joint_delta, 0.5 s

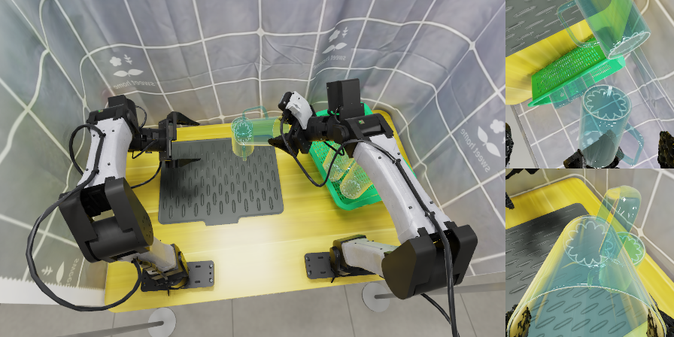R joints 9 72 65 -41 -42 -36, 303 -65 264, 39 74 -55, 88 -47 -1, 74. L joints 13 92 74 -68 59 -62, 315 154 218, 22 -83 -51, 89 -5 46, 93. Camera -93 28 839, 45 -3 -89, -7 -100 0

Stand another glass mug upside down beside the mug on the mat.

R563565471594403395486 L500504502446532491501
